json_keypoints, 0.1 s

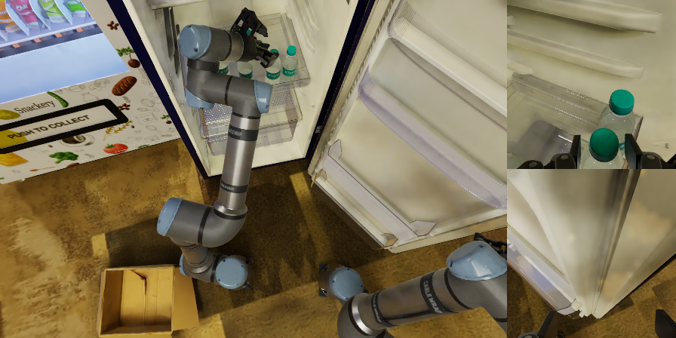R 142 -443 726, 49 -1 -87, -1 -100 0, 88. L 661 116 688, 47 -56 -68, -74 -67 3, 43. Camera 31 78 1490, 30 7 -95, 9 -100 -5
{"right": {"points": [83.5, -441.9, 830.6, 143.2, -389.2, 726.0, 141.6, -496.7, 726.1]}, "left": {"points": [603.8, 182.9, 769.9, 637.1, 94.9, 688.9, 684.1, 137.3, 687.0]}}

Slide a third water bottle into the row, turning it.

{"left": {"points": [579.9, 216.3, 790.5, 629.5, 136.8, 709.2, 667.6, 186.8, 707.9]}}
